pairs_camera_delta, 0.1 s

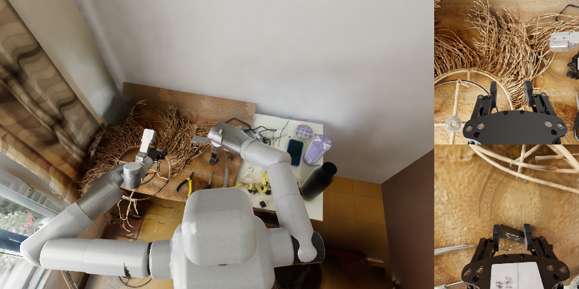R -15 83 1351, -9 46 88, 44 -78 45, 33. L -254 23 1128, 17 -36 92, 98 18 -11, 39. Camera 1224, 0 -50 -86

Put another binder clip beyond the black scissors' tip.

R: position x=-1 y=-2 z=-2 rotation rx=+0.1 ry=-0.1 rz=-0.1 grip=+19 | L: position x=+0 y=+0 z=+0 rotation rx=-0.1 ry=+0.0 rz=+0.0 grip=+1
